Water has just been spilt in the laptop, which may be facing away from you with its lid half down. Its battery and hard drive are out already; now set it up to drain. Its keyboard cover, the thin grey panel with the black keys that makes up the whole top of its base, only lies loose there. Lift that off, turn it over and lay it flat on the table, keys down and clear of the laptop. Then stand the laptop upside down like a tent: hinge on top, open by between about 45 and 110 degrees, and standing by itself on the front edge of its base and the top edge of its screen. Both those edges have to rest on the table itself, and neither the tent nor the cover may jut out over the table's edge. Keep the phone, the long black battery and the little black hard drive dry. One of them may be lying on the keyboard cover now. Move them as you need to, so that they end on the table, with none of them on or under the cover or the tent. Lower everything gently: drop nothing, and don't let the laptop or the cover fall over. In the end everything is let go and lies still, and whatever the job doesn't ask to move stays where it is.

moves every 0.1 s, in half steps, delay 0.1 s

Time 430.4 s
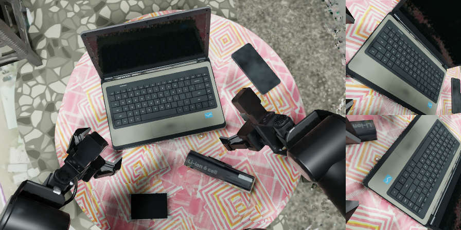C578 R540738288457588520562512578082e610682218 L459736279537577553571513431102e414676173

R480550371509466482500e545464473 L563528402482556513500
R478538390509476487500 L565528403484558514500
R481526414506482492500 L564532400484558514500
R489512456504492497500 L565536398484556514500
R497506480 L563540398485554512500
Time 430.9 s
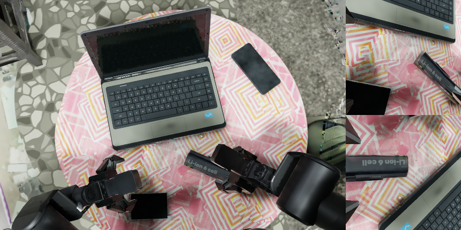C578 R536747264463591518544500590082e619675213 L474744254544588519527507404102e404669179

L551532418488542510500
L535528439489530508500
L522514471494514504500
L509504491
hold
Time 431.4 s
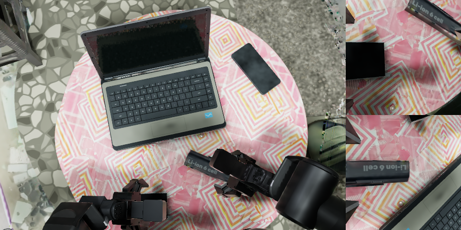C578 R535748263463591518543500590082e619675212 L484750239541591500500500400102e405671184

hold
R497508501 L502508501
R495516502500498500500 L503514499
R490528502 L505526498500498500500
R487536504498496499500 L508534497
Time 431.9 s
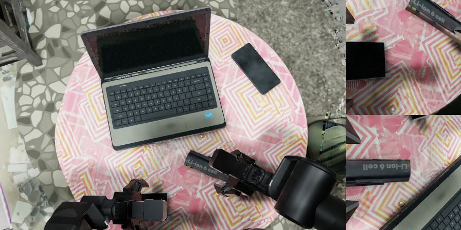C578 R535750263463591518543500590082e619675213 L484752239541591500500500400102e406672184

R482538504498496499500 L510538494500496500500
R477534506499494502500 L509538496
R479526505 L507532495
R484518505500496500500 L506524496500498500500
R487508503 L504512497
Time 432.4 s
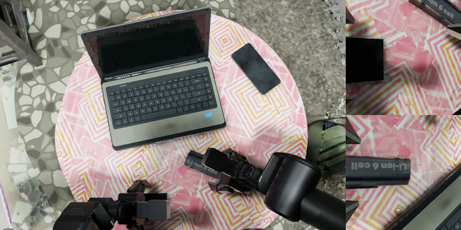C578 R532758265463591516540500592082e616678216 L486760239541591501503500400102e409675184

R492502498 L502504496
R495500497
R496500498
R496500498
R496500498
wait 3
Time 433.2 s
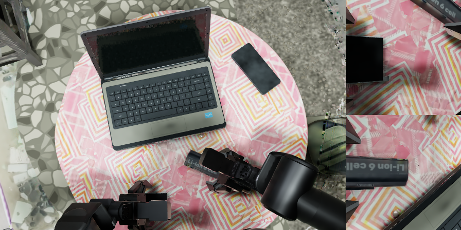C578 R531759265463591516539500592082e615679217 L486761238541591502503500400102e410675184

hold
R500500500500500500460 L500500500500500500460
R500500500500500500460 L500500500500500500460
R499500502500500500468 L501500498500500500465
R499500502500500500487 L501500498500500500485
R500500500500500500487 L501500498500500500488
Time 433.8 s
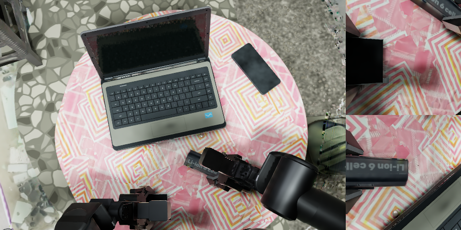C578 R531759265463591516539500592054e615679217 L486761238541591502503500400072e410675183

R502500501500500500487 L501500498500500500488
R502490501 L500492500500498500488
R501480498 L499482502
R514474503502484501490 L482472518500486500490
R529474506502470501490 L467468530501472498490
R551484510504454500490 L446472549501454498490
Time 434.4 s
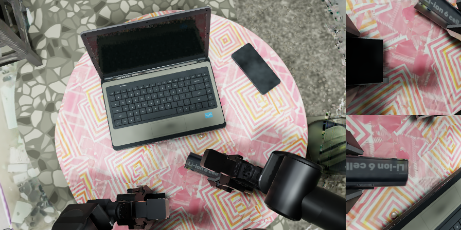C578 R532756264461591512532501595053e618675220 L484758240541591504511500401072e409675182

R556490508506442501490 L433478556501442498490
R570498509505438498490 L424482560500438500490
R567498509504438497490 L427482555501438498490
R566500511504438497490 L428482553501436498490
R564500510504438497490 L428484549501436498490
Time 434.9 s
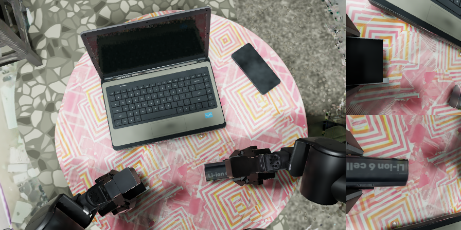C578 R546754265458591493480498598053e631658234 L467753253534591523558499419072e413675173

R564500510502440496490 L428486549501436498490
R563498512502440496490 L429490547500436500490
R563498514501440498490 L432496546500434500490
R563500514501440498490 L437500544501436498490
R562500516501440498490 L441506546500436500490
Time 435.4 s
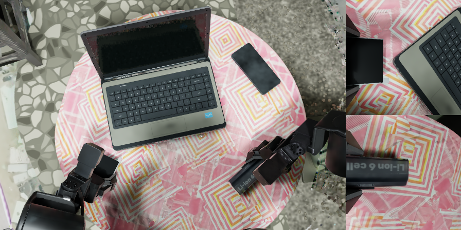C578 R561754265470591472431499572053e633652240 L449752263516591537593499463072e431684169

R557500516501440498490 L442512547502436501490
R548502516501448498490 L456518543503444499490
R543506513501456498490 L464526536500452500490
R522514509500474500490 L479528523500470500490
R510522507500488500490 L493526514501486498490
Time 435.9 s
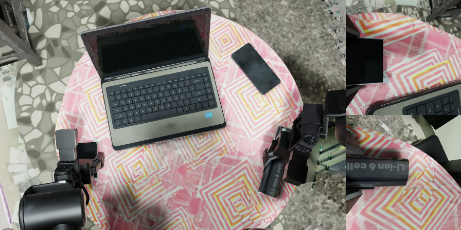C578 R574755267487591462406500533053e629654246 L438757272496591540600500509072e453693177

R501520503 L495520504e490500502
R499516502 L497514505e480498499
R498506504 L492506503
L496500503
hold
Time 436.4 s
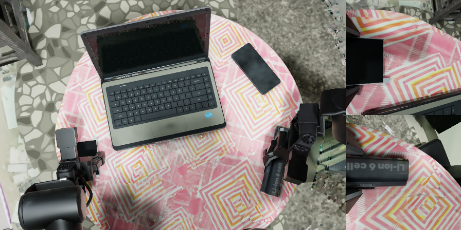C578 R575759267488591461404500529053e627657247 L437761273495591540599500513072e454693178

hold
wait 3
R499488502500500500522 L498490499500500500522
R500476504500500500522 L499480497500500500522
R498466517506502505518 L497460501506498501518
R492460525512504511505 L500446500512496504505
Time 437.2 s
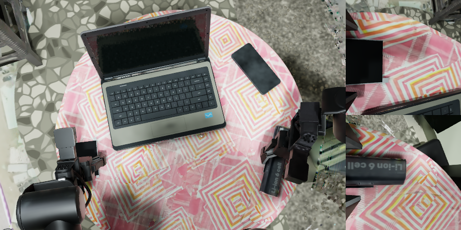C578 R574755268487591461404499529071e628655247 L437758273494591541599500514090e454693177

R471466539523508525500 L497428501524492506500e510486449
R453476548531512536500 L497416505533488506500e513478430
R446486558535510540500 L492426494527492505500
R440490561538508544500 L497440487520496501500
R433494569537506546500 L500468491509498500500
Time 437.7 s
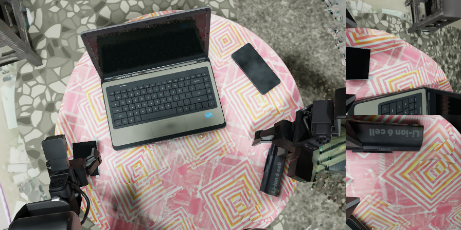C578 R562749281457589487413463532073e632650245 L435740274487580558598501520093e455689166

R435496575537502546500 L503492495e480492486
R431498586534498549500 Le471494492
R435500593531496549500 L496500498
R448500584525498540500
R464500567517498529500
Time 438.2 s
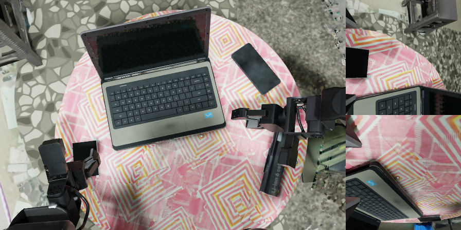C578 R545747301422562510439422513073e626659247 L435737273487579560598500521093e453688163

R484502537509498513500 Le482496495
R497504514 Le480496494
R504504502 L495502497
R501504498
hold
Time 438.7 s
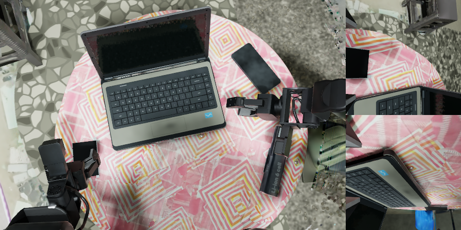C578 R542747308417554513446416508073e620663251 L435737273487579560598500521093e451687162

R501504498
hold
hold
hold
hold
